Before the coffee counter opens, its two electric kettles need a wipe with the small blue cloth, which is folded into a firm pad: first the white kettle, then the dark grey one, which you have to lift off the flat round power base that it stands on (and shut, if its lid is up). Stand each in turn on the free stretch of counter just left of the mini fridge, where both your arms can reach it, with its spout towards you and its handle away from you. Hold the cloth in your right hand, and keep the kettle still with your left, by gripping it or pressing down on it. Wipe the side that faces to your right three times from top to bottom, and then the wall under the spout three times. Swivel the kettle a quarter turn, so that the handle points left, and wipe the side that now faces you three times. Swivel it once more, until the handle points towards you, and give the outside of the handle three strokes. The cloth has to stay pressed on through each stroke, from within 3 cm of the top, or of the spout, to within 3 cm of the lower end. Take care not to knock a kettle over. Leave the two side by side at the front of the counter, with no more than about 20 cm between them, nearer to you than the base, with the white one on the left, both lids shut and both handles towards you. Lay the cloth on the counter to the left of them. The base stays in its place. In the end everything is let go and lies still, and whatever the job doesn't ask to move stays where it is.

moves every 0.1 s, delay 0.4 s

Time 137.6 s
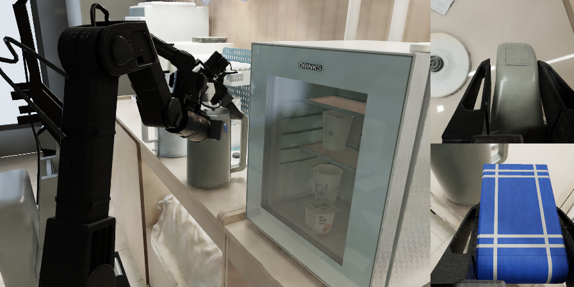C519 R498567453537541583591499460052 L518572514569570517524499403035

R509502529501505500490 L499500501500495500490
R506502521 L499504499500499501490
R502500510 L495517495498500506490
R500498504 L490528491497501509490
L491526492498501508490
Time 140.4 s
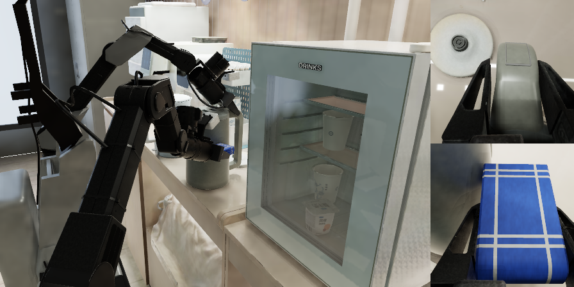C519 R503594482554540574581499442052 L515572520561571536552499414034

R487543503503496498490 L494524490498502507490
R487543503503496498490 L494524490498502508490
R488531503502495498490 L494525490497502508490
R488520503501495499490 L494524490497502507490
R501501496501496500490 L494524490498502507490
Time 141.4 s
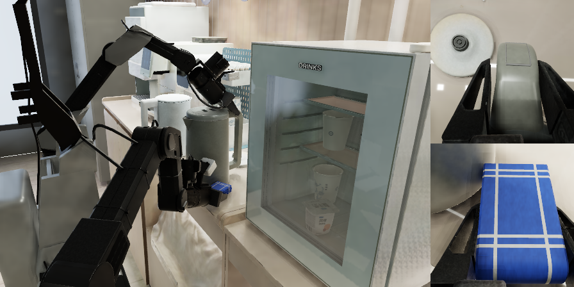C519 R502624480552535578584499445052 L515572520561571536552499414034

R500414503 L494524489498502507490
R500420503 L494524490497502507490
R498440504 L494525490497502508490
R497459506 L494524489497502508490
R487482513 L494524490498502507490
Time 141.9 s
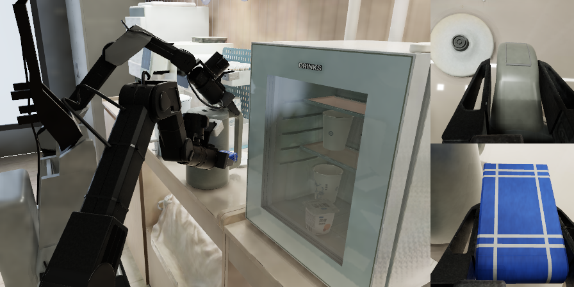C519 R505592478550541576584498445052 L515572520561571536552499414034

R476497520 L494524490498502507490
R480508516 L494524490498502507490
R491514507 L494524489497502507490
R491527506499496501490 L494524489497502508490
R490536505499496501490 L494524490497502508490
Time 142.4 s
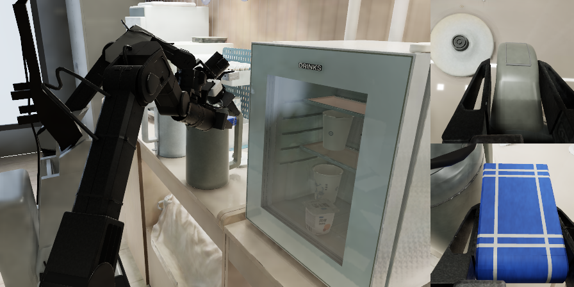C519 R503570481551540576583499444052 L515572520561571536552499414034

R489545504498496501490 L494524489498502507490
R488548504498495501490 L494524489498502507490
R488544504499495501490 L494524489497502507490
R488541504499495501490 L494524489497502507490
R488541504499495501490 L494524489497502507490
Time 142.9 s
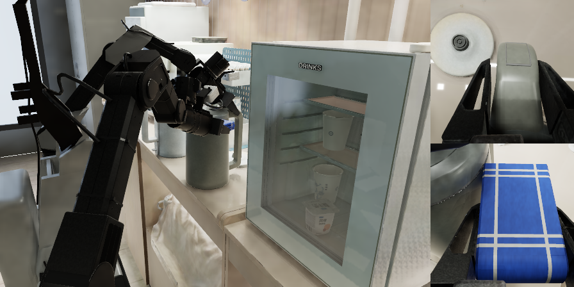C519 R503576483554539575581500441052 L515572520560571536552500414034

R488542503499495501490 L494524489497502507490
R487542503500495500490 L494524489497502507490
R487542503500496500490 L494524489497501507490
R488542503501496499490 L494524489497502507490
R488541503503496498490 L494525489497502507490
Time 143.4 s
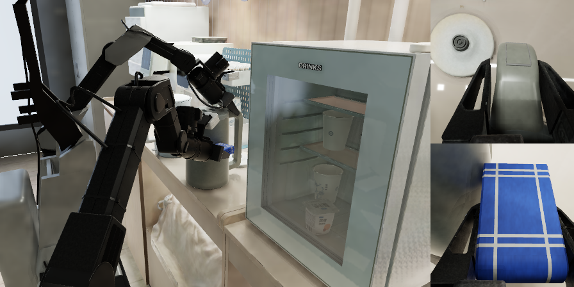C519 R503594482554539574581500442052 L515572520561571536552500414034

R487541503503495498490 L494524489497502507490
R487542502503495498490 L494524489497502507490
R487531503502495499490 L495524489497502508490
R488520504501496499490 L495524489497502507490
R489507505501496499490 L494524489497502507490
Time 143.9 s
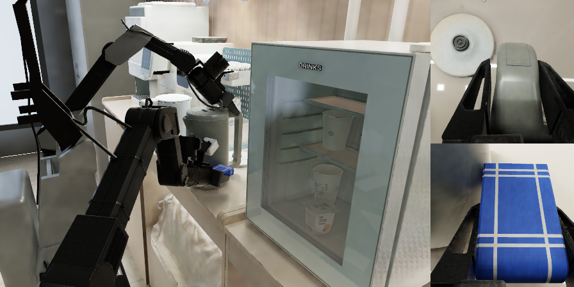C519 R503612482555535576581500441052 L515572520561571536552500414034

R492498506502497499490 L494524489498502507490
R492496506502497500490 L495524489498502507490
R492495506502496500490 L495524489497502507490
R492495506502496500490 L495524489497502507490
R492496506502497500490 L495524489497502507490
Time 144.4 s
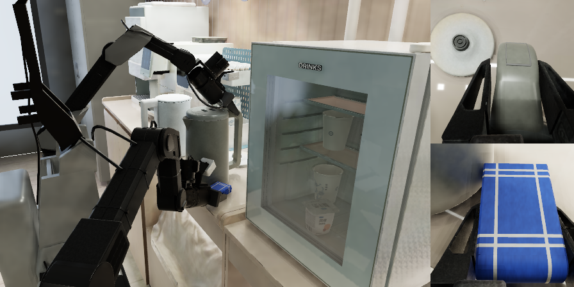C519 R502625481554535576582499442052 L515572520560571536552500414034

R492496506502497500490 L495524489497502507490
R492496506502496500490 L494524489497502507490
R492496506502496500490 L495524489497502507490
R492496506502497500490 L495524489497502507490
R503490497502497500490 L495524489497502507490
R515484489502496500490 L495524489497502507490
R515458489499498502490 L495524489497502507490
R513438491496501503490 L495524489497502507490
R505416499498500502490 L495524489497502507490
R501409502499500501490 L495524489497502507490
R500415502 L495524489497502507490
R499418503 L495524489497502507490
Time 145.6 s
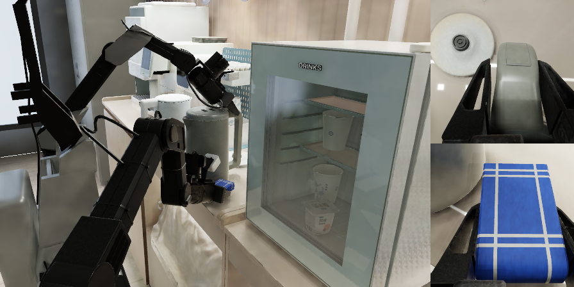C519 R505617478551539577584499446052 L515572520560571536552500414034

R499440505 L495524489497502507490
R498458506 L495524489497502507490
R486483513 L495524489497502507490
R475497521 L495524489497502507490
R479508517 L495524489497502507490
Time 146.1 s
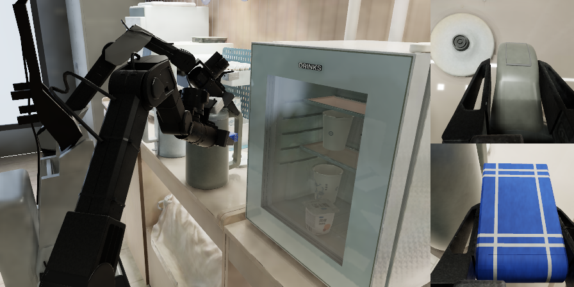C519 R505578478550541576584498445052 L515572520560571536552500414034

R491514507 L495524489497502507490
R491526505500496501490 L495524489497502507490
R490536505500496501490 L495524489497502507490
R489545504499496501490 L495524489497502507490
R488550504497495502490 L495524489497502507490
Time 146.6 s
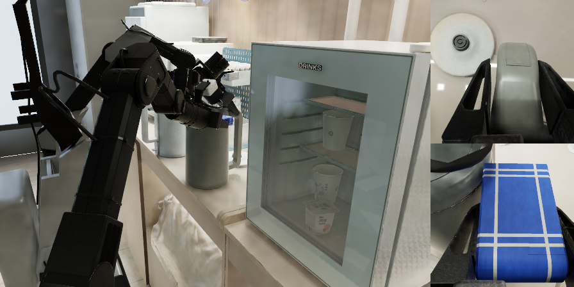C519 R502570482554540574581499442052 L515572521560571536552500414034

R488545504498495501490 L495524489497502507490
R489538504500496501490 L495524489497502507490
R488539504500496501490 L495524489497502507490
R488541503499496501490 L495524489497502507490
R488541503500495500490 L495524489497502507490
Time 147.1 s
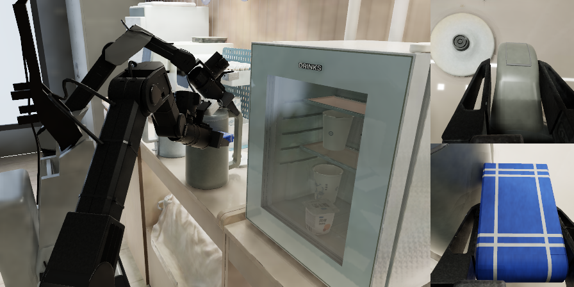C519 R502585482554540574581499442052 L515572521560571536552500414035

R488540503501495500490 L495524489497502507490
R488540503502495499490 L495524489497502507490
R488542503502495498490 L495524489497502507490
R488543503502496498490 L495524489497502507490
R488542503503496498490 L495524489497502507490
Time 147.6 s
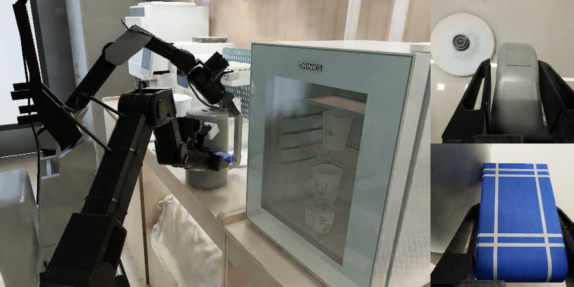C519 R503601482554539575581500442052 L515572521560571536552500414035

R488530503502496498490 L495524489497501507490
R488520503501496499490 L495524489497502507490
R501501495501496500490 L495524489498502507490
R515487488502496500490 L495524488498502507490
R499476480492497502490 L495524489497502507490
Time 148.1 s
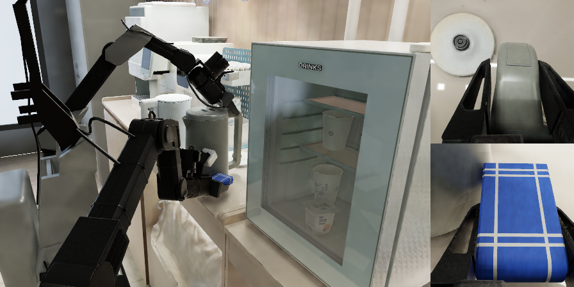C519 R503620482555534576581499442052 L515572521560571536552500414034

R480469475482499504490 L495524489497502507490
R455458488485494504490 L495524489498502507490
R442454502491489503490 L495524489497502507490
R441451513498483502490 L495524488497502507490
R445447522503480502490 L495524488498502507490
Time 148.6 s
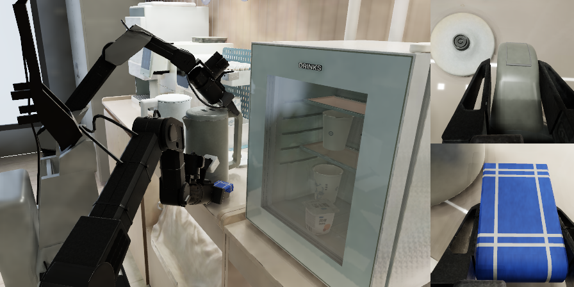C519 R502620475550543575584496446052 L514572521560571536552500414034

R455439532509478502490 L495524489498502507490
R463435539512478501490 L495524489497502507490
R479450530510485500490 L495524489497502507490
R491464521508491500490 L495524489497502507490
R513482511504495500490 L495524489497502507490
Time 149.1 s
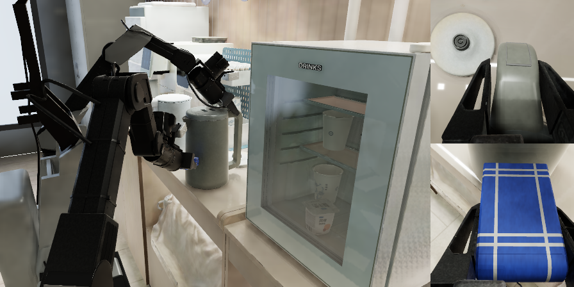C519 R475597479528551581595496470052 L514572521560571536552500414034

R530493506 L495524488497502507490
R531506502 L495524488498502507490
R524512501499504499490 L495524489497502507490
R521521500500505499490 L495524489497502507490
R518528499501504499490 L495524489497502507490
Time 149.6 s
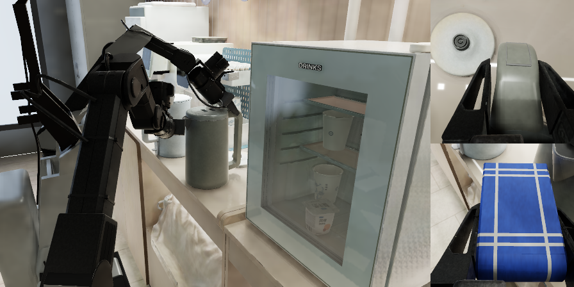C519 R467578491506540591600500493052 L515572521560571536552500414034

R516533498501504499490 L495524489497502507490
R515537497500504500490 L494524489497502507490
R514541497499504500490 L494524489497502507490
R514543496498504500490 L494524489497502507490
R514543495499504499490 L494524489497502507490
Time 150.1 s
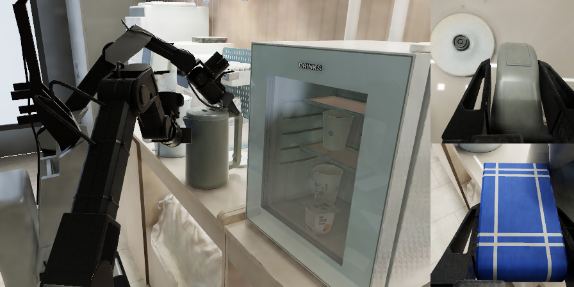C519 R470586492505540592600500495052 L515572521560571537552500415034

R514541495501504499490 L494524489497502507490
R514542495502504499490 L494524489497502508490
R514543495502504499490 L493524489497502508490
R513543495503504499490 L493524489497502508490
R513542495503504499490 L493524489497502508490
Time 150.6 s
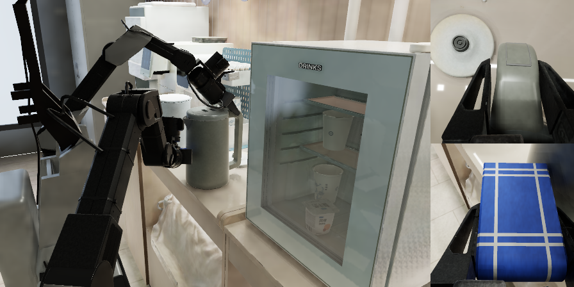C519 R470602492505539592600500495052 L515572521561571536552500414034

R513532495502504500490 L493524489497501507490
R513521496501504500490 L493524489497501507490
R512507498502503499490 L493524489497502508490
R511500500502503499490 L493524489497502508490
R511497500502503499490 L493524489497501508490
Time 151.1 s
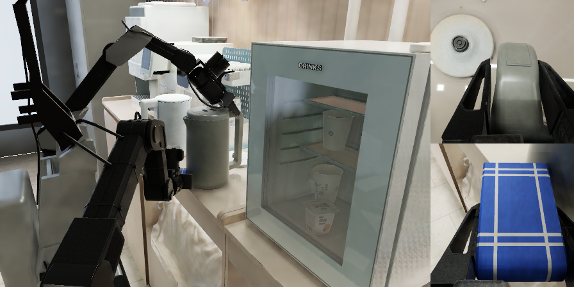C519 R470620491505534594600500494052 L515572520561571536552499414034

R511497500502503499490 L493524489497501508490
R511497500502503499490 L492524489497502507490
R512497500501503500490 L493524489498502507490
R511497500501503500490 L493524489497502508490
R511497500502503499490 L492524489497501508490
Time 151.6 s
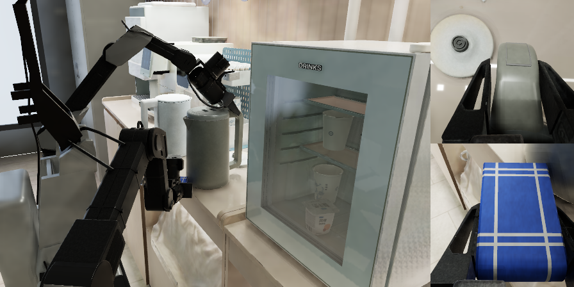C519 R470624490506534594600500494052 L515572520561571536552499414034

R511497500502503499490 L492524489497501508490
R512497500501503499490 L493524489497502508490
R511497500501503499490 L492524489498502508490
R511497500501503499490 L492524489497502508490
R511496500502503499490 L492524489497501508490
